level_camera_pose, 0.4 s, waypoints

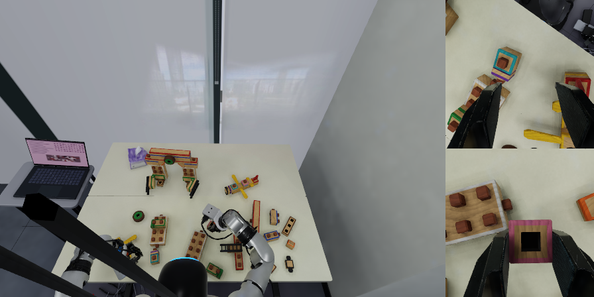R -26 923 396, -49 85 21, 49 7 87, 31. L -310 889 248, 34 94 2, -80 30 -53, 49. Camera 1000, 2 73 68, 100 -2 0
R493731349451585521549507587031 L423722312534594502420530447049

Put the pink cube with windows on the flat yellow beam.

R483717344427567513540527587000 L435719313562579503433554450049
